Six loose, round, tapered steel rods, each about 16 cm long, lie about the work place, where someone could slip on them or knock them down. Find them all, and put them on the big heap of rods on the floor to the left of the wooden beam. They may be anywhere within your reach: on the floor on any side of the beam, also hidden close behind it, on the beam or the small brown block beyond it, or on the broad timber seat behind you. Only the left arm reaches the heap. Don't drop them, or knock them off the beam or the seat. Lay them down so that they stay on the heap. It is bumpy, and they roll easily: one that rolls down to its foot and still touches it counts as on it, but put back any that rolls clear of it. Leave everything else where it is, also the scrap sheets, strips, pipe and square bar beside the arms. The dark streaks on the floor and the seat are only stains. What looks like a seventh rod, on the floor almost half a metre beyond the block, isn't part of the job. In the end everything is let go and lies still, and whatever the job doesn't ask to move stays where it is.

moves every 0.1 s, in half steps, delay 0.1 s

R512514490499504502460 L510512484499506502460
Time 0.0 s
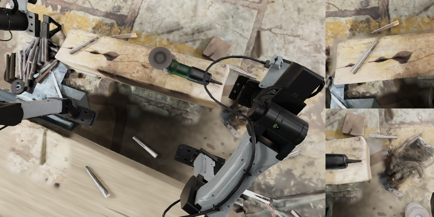C581 R550642282518588544593499463098 L383642342517588544594499465098

R525528480497506505460 L520524471496514507460
R540546467496510507464 L531538451495522512465
R543550464498508507485 L534540441498526513485
R542548466500506506492 L531538438500528513492
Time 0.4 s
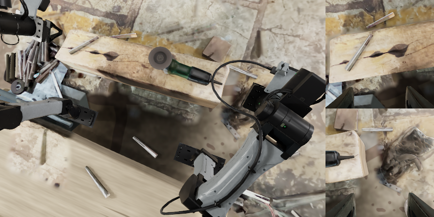C581 R556649278518590539590501456049 L387648337518591538590500457049

R541544469502504506500 L530538441500528515500
R543544470502504506500 L531540443500528515500
R543546470502504506500 L531544444498528513500
R544550472502504506500 L531544444498528513500
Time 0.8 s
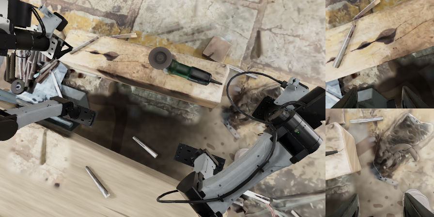C581 R564658270517592534586503449045 L394656326518593532581504442045

R546554471500504506500 L529544445499526511500
R546556473500504508500 L531542444499526511500
R548556473499504509500 L529544443499524509500
R548556473498504507500 L531544443499524509500
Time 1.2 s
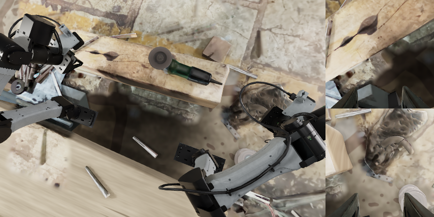C581 R572667263516594531582505443045 L400664316518595526568507427045

R548556473498504507500 L529544445498522507500
R548558471498506507500 L529544445498522507500
R549558468498506507500 L529544445499522504500
R547558469498508507500 L529544445499522504500
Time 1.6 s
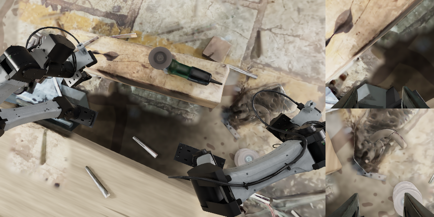C581 R580676257513595527578506437045 L406672306517597520554508416045

R549560468498508507500 L529544445499522504500
R548560466498508507500 L532544446499522502500
R548560466498508507500 L532544446499522502500
R550562464495510506500 L532546446496522501500
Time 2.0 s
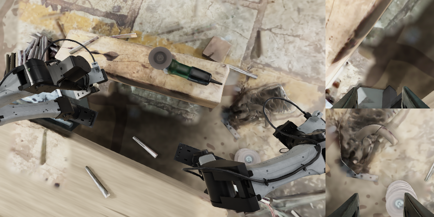C581 R588686251511597523573508432045 L411680295517597515538507408045

R550562464495510506500 L533546444496522501500
R547562463494510506500 L534548446496522501500
R548562460494510506500 L534550441496524501500
R550560460494510506500 L536550441496524499500
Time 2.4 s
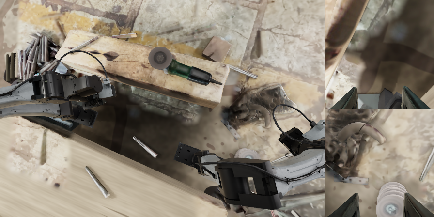C581 R596696244509598520567509426045 L416687285517598510521506403045

R554556458493510504500 L538548440496524499500
R561552459492512502500 L538548440495524497500
R561552459492512500500 L540548438495524497500
R559552459492512502500 L537550436493526498500
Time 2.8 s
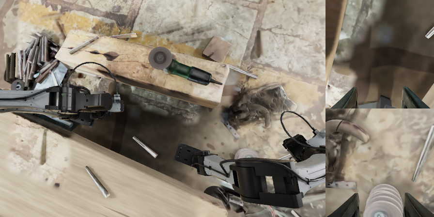C581 R604706237507599516561509421045 L421696275517598506505505400045

R557554460492512502500 L538550434493526496500
R556556458490514503500 L540550433493526496500
R554556458490514503500 L540548433492528494500
R554558458491516505500 L540548433492528494500
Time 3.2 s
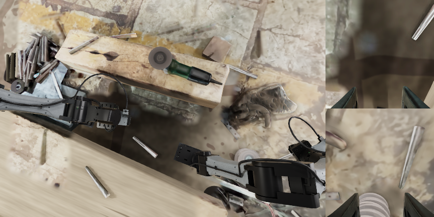C581 R613716231507599511556506417045 L427704265518598501489503401045

R552560459493516504500 L540548431492530494500
R550560458493516504500 L538548432494532494500
R545566461494516506500 L539550430494532494500
R541568464494514506500 L537550430493534492500
